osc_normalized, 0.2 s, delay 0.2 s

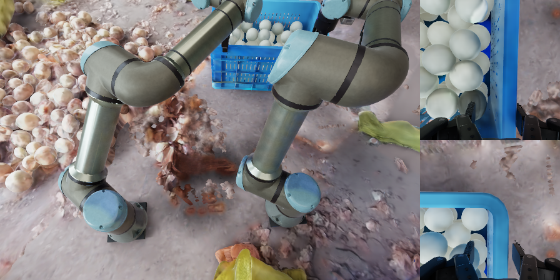R 575 -503 254, 0 0 -100, -99 17 1, 53. L 647 -140 257, -2 -2 -100, -99 17 1, 53. Camera -184 -12 923, 49 -3 -87, -9 -100 -2

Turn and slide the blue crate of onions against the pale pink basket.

[-0.002, -0.001, 0.000, 0.000, 0.003, -0.005, -0.21, 0.008, 0.001, 0.003, -0.001, -0.004, 0.003, -0.19]
